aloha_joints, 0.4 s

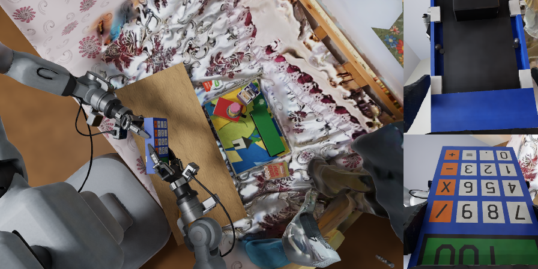R joints -14 23 -45 125 128 -19 -12, 333 61 400, 14 98 -14, 30 -18 -94, 88. L joints 148 23 -62 -111 45 2 -67, 351 75 402, 32 -91 27, 30 -17 -94, 99. Camera 438 -45 1390, 2 5 -100, 78 -63 -1
[2.581, 0.395, -1.085, -1.940, 0.778, 0.028, -1.172, 0.99, -0.239, 0.401, -0.787, 2.182, 2.236, -0.331, -0.202, 0.88]

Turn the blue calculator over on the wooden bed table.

[2.589, 0.397, -1.087, -1.945, 0.770, 0.042, -1.175, 0.50, -0.239, 0.401, -0.787, 2.182, 2.237, -0.331, -0.201, 0.46]
